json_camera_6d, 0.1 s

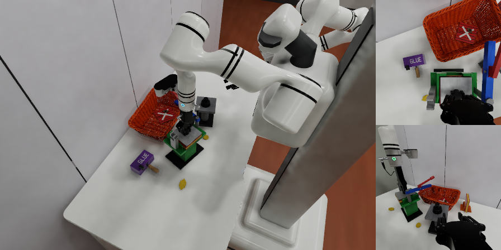R 180 -185 1095, -90 35 25, -12 -76 64, 39. L -6 23 958, 0 64 77, 69 -56 47, 22. Camera 912, 0 -64 -77
{"right": {"position": [0.180, -0.185, 1.095], "rotation": [-0.417, -0.544, -0.728, -0.117, -0.762, 0.637], "gripper": 0.039}, "left": {"position": [-0.006, 0.023, 0.958], "rotation": [-0.727, -0.530, 0.437, 0.687, -0.558, 0.466], "gripper": 0.022}}

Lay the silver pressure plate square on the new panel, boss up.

{"right": {"position": [0.180, -0.185, 1.095], "rotation": [-0.415, -0.543, -0.730, -0.118, -0.763, 0.635], "gripper": 0.039}, "left": {"position": [-0.006, 0.025, 0.959], "rotation": [-0.727, -0.529, 0.437, 0.686, -0.556, 0.468], "gripper": 0.012}}
